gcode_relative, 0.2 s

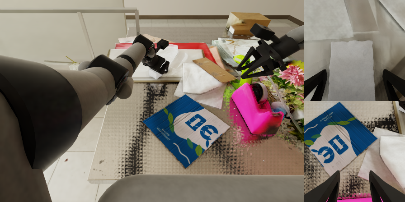R 470 -231 199, 2 67 -74, 100 -4 0, 40. L 727 18 40, 47 -44 -76, -67 -74 0, 79. Base. Camera 65 60 482, 69 0 -72, 1 -100 0

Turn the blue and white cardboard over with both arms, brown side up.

T1 G91 G1 X0.0 Y0.0 Z0.0 A0.0 B0.0 C0.0 S41.8
T2 G91 G1 X-7.8 Y-9.4 Z10.8 A-0.5 B1.0 C-1.0 S79.7
